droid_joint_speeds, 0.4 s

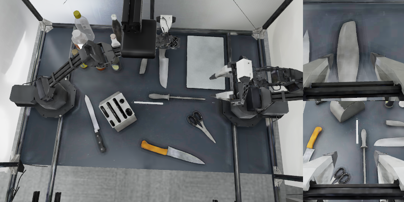R joints 0 -64 50 -2 48 2, 0 -244 298, -1 81 -58, 100 1 0, 62. L joints 24 57 -48 26 71 -73, 321 -68 35, 43 -2 -90, 0 -100 2, 61. Camera -267 -27 1037, 26 1 -96, 5 -100 0

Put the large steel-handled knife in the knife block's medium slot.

[0.00, 0.00, 0.00, 0.00, 0.00, 0.00, 0.00, 0.00, 0.03, 0.01, 0.00, -0.04, -0.02, 0.00]
